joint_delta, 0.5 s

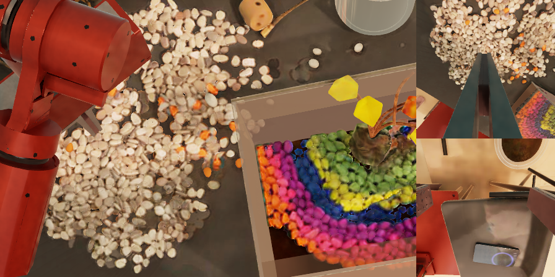R joints 139 -59 -100 -101 51 141 26, 315 -399 117, -1 3 -100, 0 -100 -3, 94. L joints -143 -104 104 -66 0 118 -61, 535 307 144, 4 5 -100, 66 -75 -1, 0. Camera 242 45 1106, 27 14 -95, 4 -99 -13

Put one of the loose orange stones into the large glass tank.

L544619540597370341735524
